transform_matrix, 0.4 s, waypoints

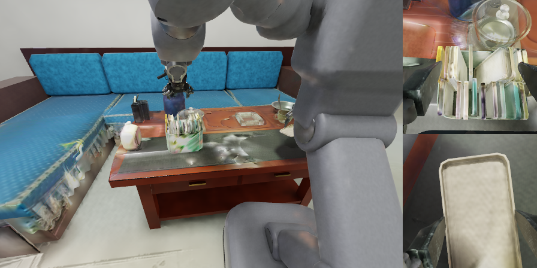R 318 -73 98, -25 31 -92, 75 66 2, 73. L 249 545 294, 69 16 -70, 23 -97 0, 79. Camera -485 389 550, 85 5 -53, 6 -100 0
right matrix: -0.609 0.754 -0.247 0.318 0.687 0.657 0.311 -0.073 0.397 0.020 -0.918 0.098; gripper: 0.073
left matrix: 0.682 0.233 0.693 0.249 0.165 -0.973 0.164 0.545 0.712 0.002 -0.702 0.294; gripper: 0.079

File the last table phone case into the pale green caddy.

right matrix: -0.640 0.721 -0.266 0.317 0.650 0.692 0.315 -0.059 0.411 0.028 -0.911 0.109; gripper: 0.060
left matrix: 0.608 0.148 0.780 0.256 -0.044 -0.975 0.218 0.517 0.793 -0.167 -0.586 0.282; gripper: 0.080
